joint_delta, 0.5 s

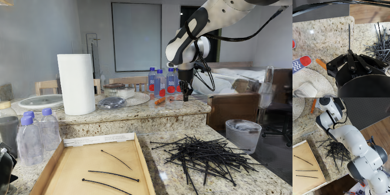R joints -1 25 -11 -96 -4 131 -81, 698 -157 167, 13 -17 -98, -95 26 -17, 3. Camera 1 412 399, 87 -42 -25, -44 -90 -1

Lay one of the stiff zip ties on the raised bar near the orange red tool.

R501556496546494525507497
